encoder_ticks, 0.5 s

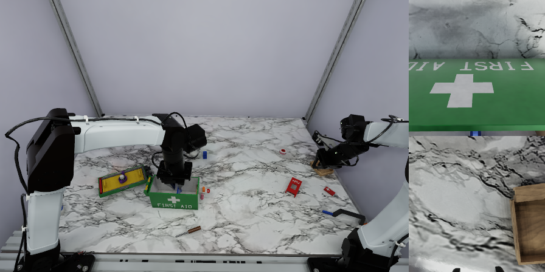R joints -14 94 58 -38 -15 -20, 342 -443 64, 34 18 -92, 17 -98 -13, 23. L joints -54 116 95 -68 0 -51, 225 85 82, 1 0 -100, -5 -100 0, 17. Camera -175 -1 643, 76 0 -65, 1 -100 1
1893,3123,2713,1621,1882,1816,23,1433,3372,3124,1271,2053,1465,17

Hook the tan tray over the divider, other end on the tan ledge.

1854,3112,2673,1728,1863,1708,22,1433,3372,3124,1271,2053,1465,17
